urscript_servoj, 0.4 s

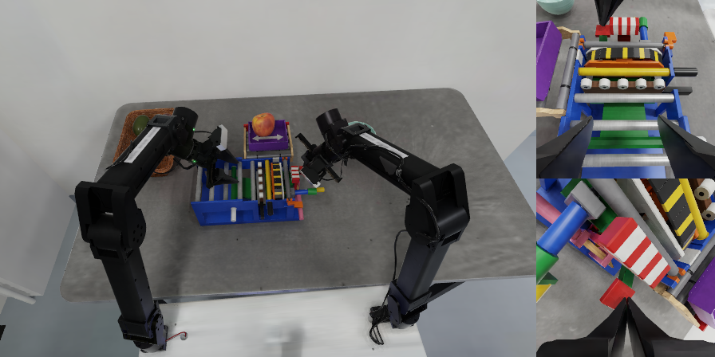R joints 18 102 81 -40 -14 -111, 410 -125 126, 34 33 -88, 64 60 47, 0. L joints -15 111 97 -61 45 70, 375 85 172, -2 -71 -71, -100 2 1, 61. Camera -134 23 865, 57 -4 -82, -8 -100 -1
servoj([0.3174, 1.7888, 1.4117, -0.6914, -0.2400, -1.9424]) # right
rq_move(255) # right
servoj([-0.2587, 1.9324, 1.6912, -1.0645, 0.7830, 1.2280]) # left
rq_move(75) # left

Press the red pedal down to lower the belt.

servoj([0.3202, 1.7792, 1.3618, -0.6230, -0.2424, -1.9385]) # right
rq_move(78) # left
